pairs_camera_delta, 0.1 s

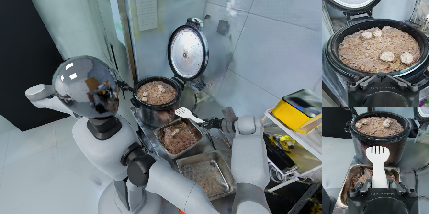R 229 91 842, -44 3 90, 80 -43 41, 34. L -205 -127 1127, 79 33 52, 14 72 -68, 0. Camera 1019, 0 -69 -73

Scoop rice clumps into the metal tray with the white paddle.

R: position x=-36 y=-33 z=+16 rotation rx=+1.7 ry=+2.1 rz=+3.8 grip=-34 | L: position x=-3 y=+5 z=+4 rotation rx=-0.6 ry=-0.8 rz=+0.4
